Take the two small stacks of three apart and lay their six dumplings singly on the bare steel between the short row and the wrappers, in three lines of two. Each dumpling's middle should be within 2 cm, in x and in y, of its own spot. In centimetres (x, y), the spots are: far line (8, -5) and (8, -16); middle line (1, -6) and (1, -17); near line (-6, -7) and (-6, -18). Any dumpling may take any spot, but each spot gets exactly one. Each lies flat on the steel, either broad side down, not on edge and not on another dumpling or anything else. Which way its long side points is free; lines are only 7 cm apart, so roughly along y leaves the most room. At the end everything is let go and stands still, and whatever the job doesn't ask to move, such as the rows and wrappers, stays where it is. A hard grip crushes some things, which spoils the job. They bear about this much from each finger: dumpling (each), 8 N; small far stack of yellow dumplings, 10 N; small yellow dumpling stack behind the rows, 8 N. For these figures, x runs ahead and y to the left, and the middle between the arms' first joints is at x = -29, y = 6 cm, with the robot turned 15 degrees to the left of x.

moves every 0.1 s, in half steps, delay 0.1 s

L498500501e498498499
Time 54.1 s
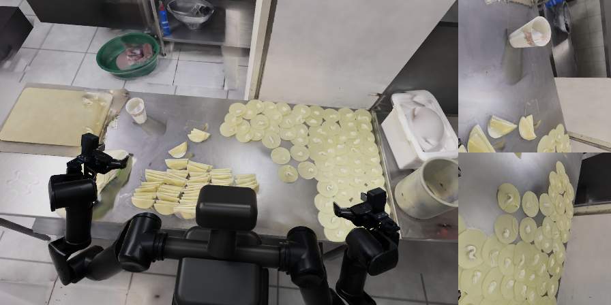C562 R611749337474558577595502531107e591763247 L400747383538557573589499455107e387754281

L492500502499500504500e491490496
L485502504498500509500e481478493
L479502508497500511500e475466490
L474500511495498512500e466456488
L471498514496498516500e462444489
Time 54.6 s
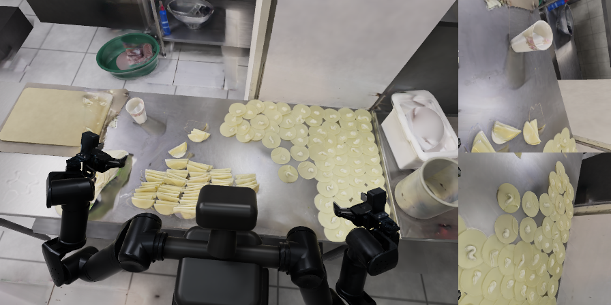C562 R611749337474558577595502531107e591763247 L397747384535560572589503455107e384749280

L470494520498500517500e460434490
L476492527498500517500e458424497
L480488534496500516500e458416507
L490482542498500515500e461410519
L503478551499500513500e467406530
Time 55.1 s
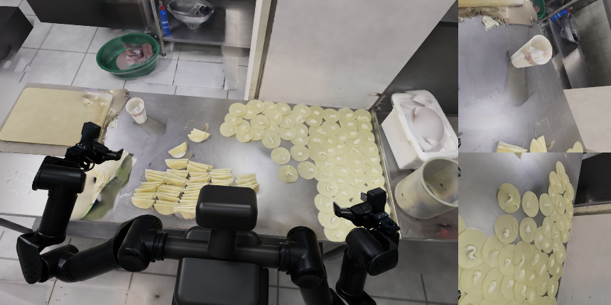C562 R611749337474558577595502531107e591763247 L392744391526564572588515455107e374731280

L518480559500500508500e473406540
L533482570502500506500e481408555
L549488574501498502500e489412569
L566494578498496499500e499420581
L579502580497494495500e510432593
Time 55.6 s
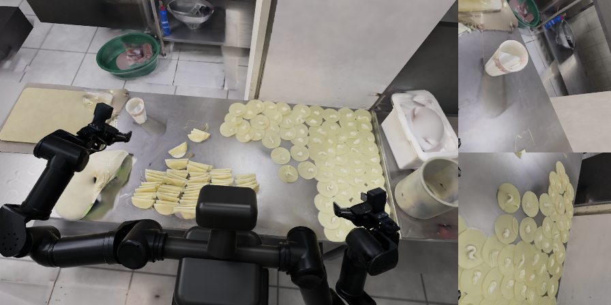C562 R611749337474558577595502531107e591763247 L401738409522564574588519457107e369709293

L594512581495492491500e520448600
L601526577493490488500e529462602
L609538568490488486500e538478604
L611552557486484485500e546494602
L614566546481482482500e551506598
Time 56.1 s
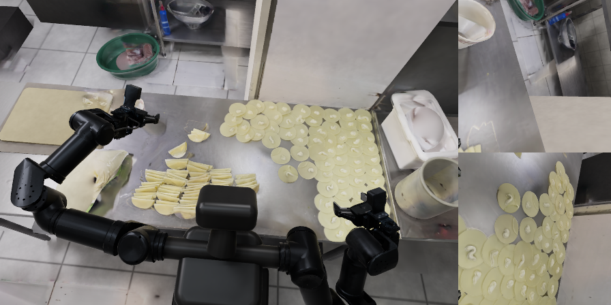C562 R611749337474558577595502531107e591763247 L425742428521565573594507467107e375699317

L613574534477480483500e556518593
L608582519475478484500e560528583
L603586506473480484500e558536571
L594588494470480487500e558542561
L585582486470480489500e556542553
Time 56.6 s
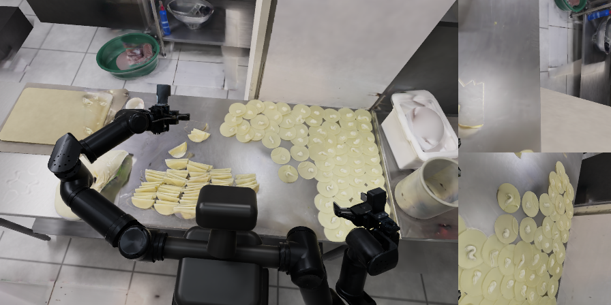C562 R611749337474558577595502531107e591763247 L452760434518577562598488487107e389703338

L579576477471484491500e551540542
L565566472474486495500e544538532
L552552476480488495500e535532524
L538540480484492496500e525524516
L522524488489496499500e517514508
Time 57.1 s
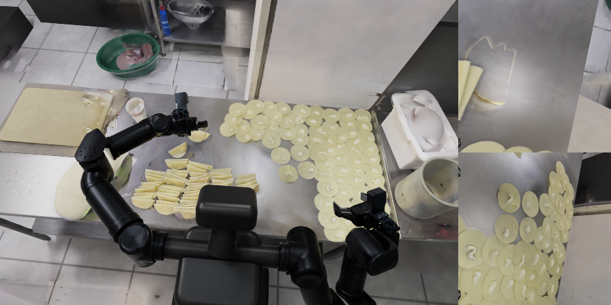C562 R611749337474558577595502531107e591763247 L468776428515588546598481504107e400712347

L512508497e507506504
L504502499
hold
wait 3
L500512500500502500495
L500524500500504500495
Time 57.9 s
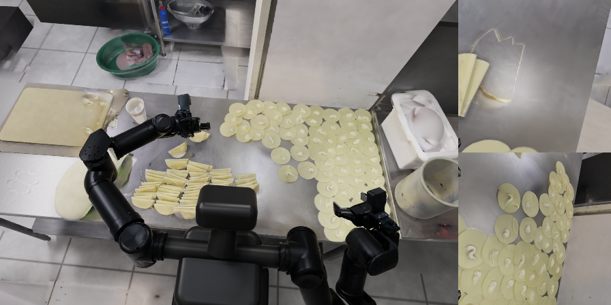C562 R611749337474558577595502531107e591763247 L470778427515589543598481505106e402714348

L500532500500504500495
L499534498
L499534498500504500500
L500528500
L499520498
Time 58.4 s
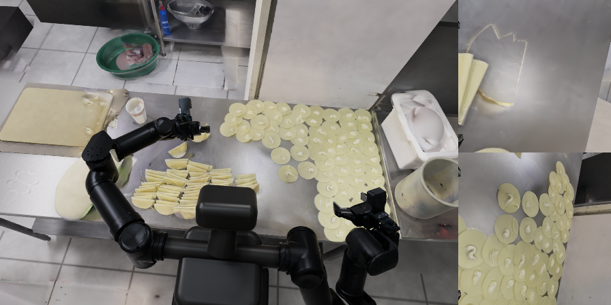C562 R611749337474558577595502531107e591763247 L470785428517589543598480502102e402716348

L499512498
L500508500498500501495
L500504500500500500495
L502502499500500500494
L500502500500500500494
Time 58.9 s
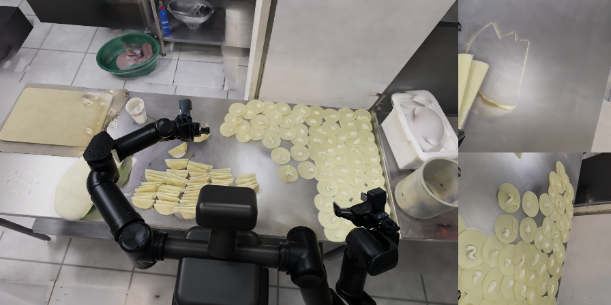C562 R611749337474558577595502531107e591763247 L470787427517589543598480502098e403717349

L498502501501500502494
L499502498501500502494
L502500499500500500494
L500500500500500500494
L500500500500500500495
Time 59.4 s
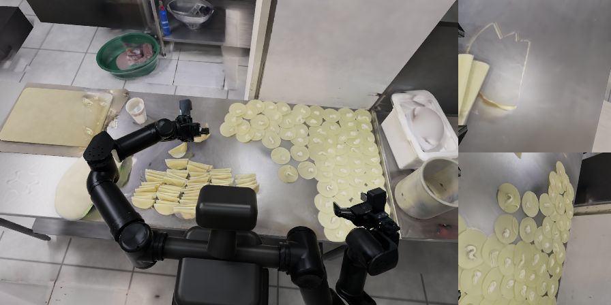C562 R611749337474558577595502531107e591763247 L470787427517589543598481502089e403717348

hold
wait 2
L500488500
L500476500
L501466502
L499462504
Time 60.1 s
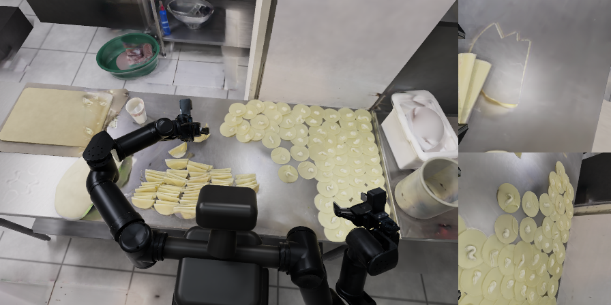C562 R611749337474558577595502531107e591763247 L470785427516589542598481502087e402716349

L499466504
L499466504
L499466502
L499464504
L499464504
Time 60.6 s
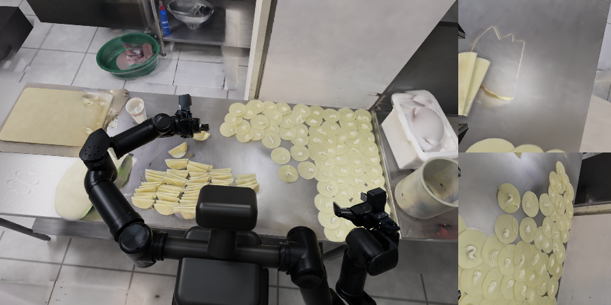C562 R611749337474558577595502531107e591763247 L470778427516589542598481502087e402713348

L499466504
L497478503
L497488503
L499494502
L499494502
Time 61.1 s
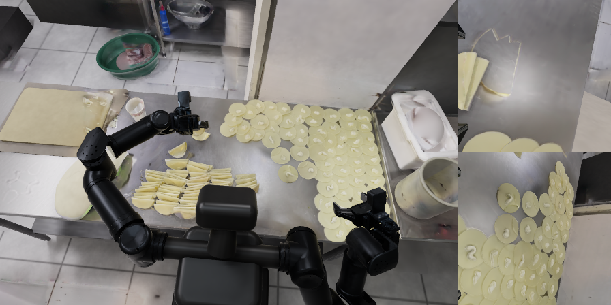C562 R611749337474558577595502531107e591763247 L470773427517589542598481502087e401711348

L499494502
L499496502
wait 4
L514504498498500501500e510502506
L549514491492502502500e535506522
L597526476487504506500e570512539
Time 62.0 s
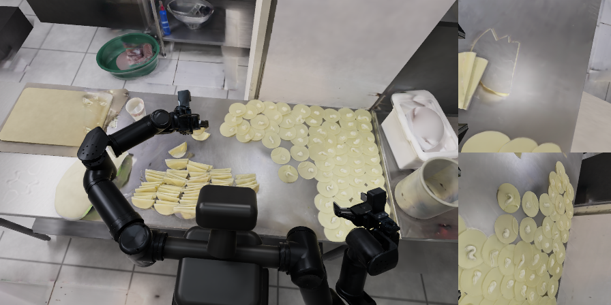C562 R611749337474558577595502531107e591763247 L472773427516589542598481503087e404711350

L636540458482506509500e600518548
L659548437478508512500e623522548
L665546421477508516500e636522538
L657540406477510516500e637520526
L638534405479510516500e623518513
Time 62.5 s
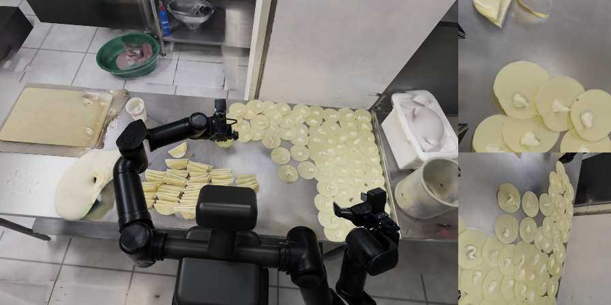C562 R611749337474558577595502531107e591763247 L506781414508596525600492501087e429715359

L603526419485508514500e600514502
L564516446490504509500e562510498
L525510477495502505500e527504499
L505506495
L499504498
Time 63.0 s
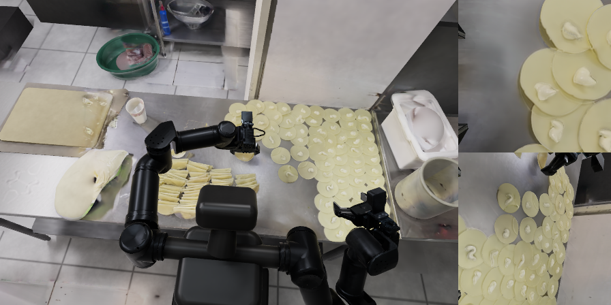C562 R611749337474558577595502531107e591763247 L524785400501599515600500497087e447717361

hold
hold
L501502498
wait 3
L500510500
L500518500
L499524498
L499524498
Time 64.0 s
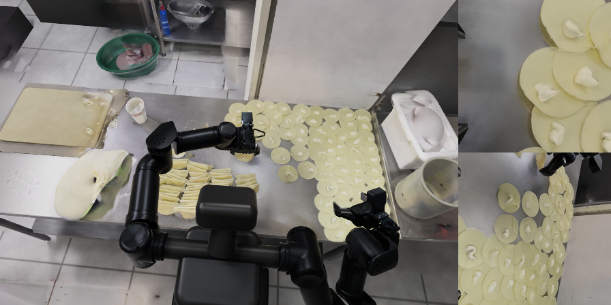C562 R611749337474558577595502531107e591763247 L524787400500599516600500497087e448718360

L499518498e500496500
L499514498e501492502
L499510502
L501506502502498499511
L500502500502498499511
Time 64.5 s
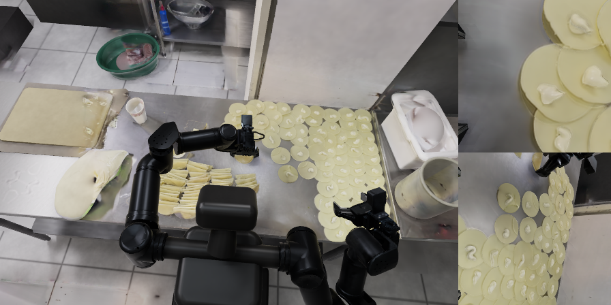C562 R611749337474558577595502531107e591763247 L524791400500599515600500497088e448718360

L499502498499500498509
hold
hold
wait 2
L501488502
L500476500
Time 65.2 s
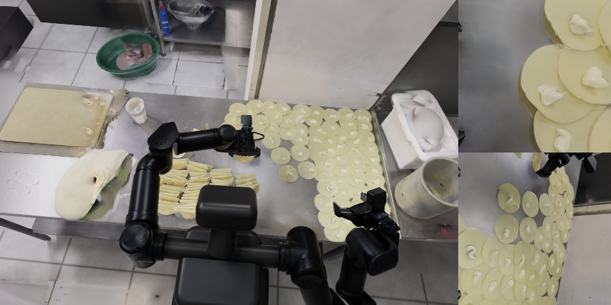C562 R611749337474558577595502531107e591763247 L524791400501599515600500497098e448718360

L501466502
L501464502
L501476502
L502488501
L501496502
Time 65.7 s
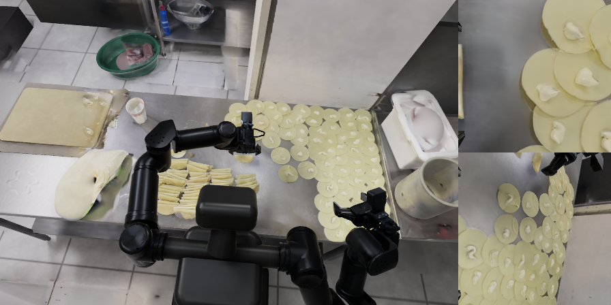C562 R611749337474558577595502531107e591763247 L524785400501599515600500497098e447716361

L501496502
hold
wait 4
L491498515504502499500e494498500
L464496551511506493500e469492502
L421492593520508489500e438486502
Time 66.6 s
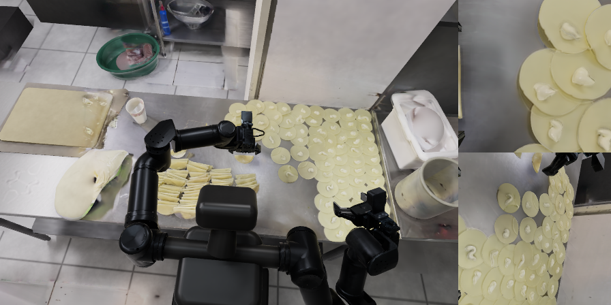C562 R611749337474558577595502531107e591763247 L523784402503598517600498495098e444715361

L376488618522510490500e412480497
L344488612521514492500e402476491
L324488594515514494500e398476484
L322492564508510498500e407478477
L348494536502506501500e426482478
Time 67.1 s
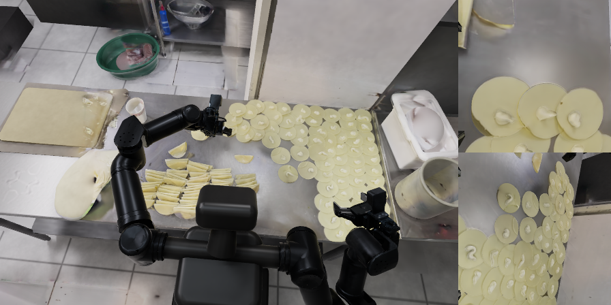C562 R611749337474558577595502531107e591763247 L490782426515594531598491481098e425710359

L403496516e455488485
L460500505e482496494
L492502500
hold
hold
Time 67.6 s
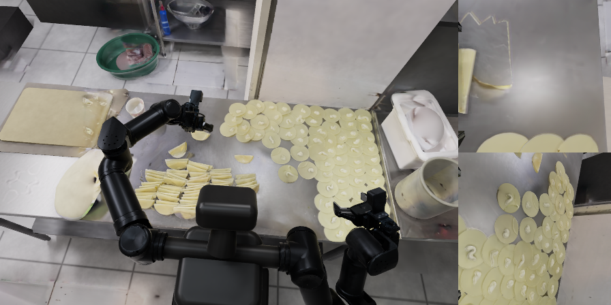C562 R611749337474558577595502531107e591763247 L474781430515594532597492479098e415708356

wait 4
R502500501e502498499
R505500503499500498500e508494498
R512502505497498495500e515488496
R517502508496498493500e525480493
R522502513495498491500e533474491
R527502516493496489500e541466489
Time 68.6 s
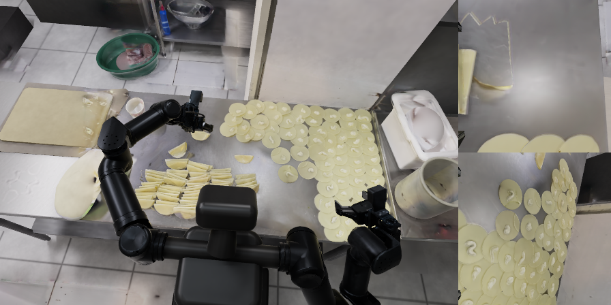C562 R613749338475560576595499532107e595761246 L474781430515594532597492479098e415708356

R530502521493496489500e547458492
R531500525493496488500e552452492
R532496529492496486500e555444496
R530494535494494485500e558438499
R527492540494494485500e559432503
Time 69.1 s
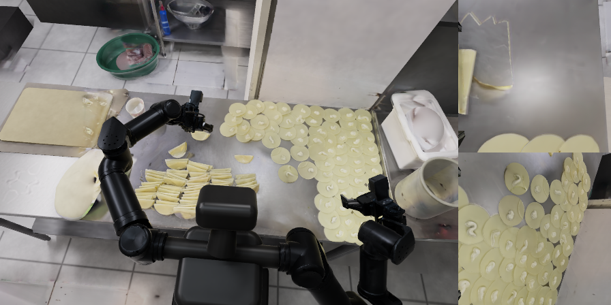C562 R621748345479566572593491535107e607749244 L474781430515594532597492479098e415708356

R524492545494494487500e561424511
R519488555494494487500e561420519
R512488561495494489500e560416530
R502486568497494490500e556412539
R493488574498496492500e550412547
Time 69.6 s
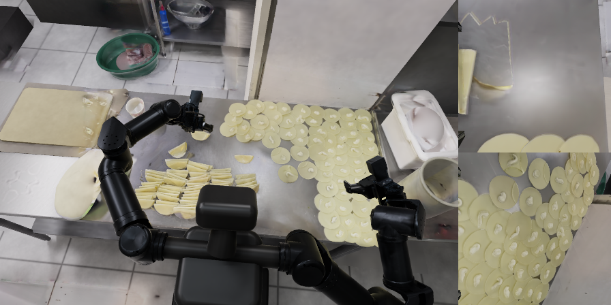C562 R625745359483570569590482540107e621731249 L474781430515594532597492479098e415708356

R482488581496496493500e545412560
R471490586497496497500e539414570
R460492589e531418579
R452498591498500501500e523424587
R440504593497502503500e514430598
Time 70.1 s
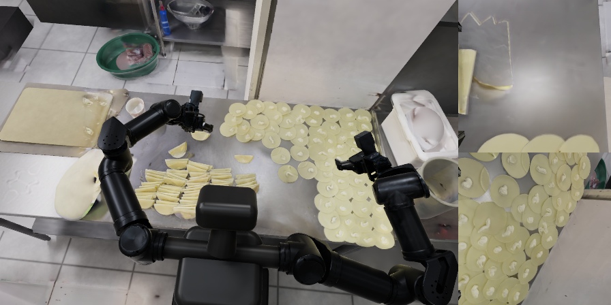C562 R618742381484570569589480541107e631710265 L474781430515594532597492479098e415708356

R429512591495506503500e505440604
R420520588493508506500e496450611
R411526584492508508500e487460613
R405534577489510507500e477468614
R398542569488512507500e469478616
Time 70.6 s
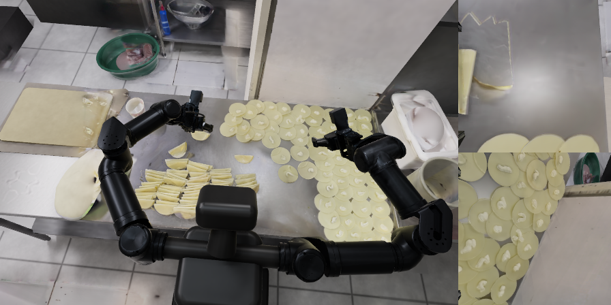C562 R599744403485572568593487534107e630697291 L474781430515594532597492479098e415708356

R394548559484514509500e460490612
R393556549481516507500e453500610
R388562536479516508500e447508603
R386566522477516506500e443516596
R389566511474516505500e437522589
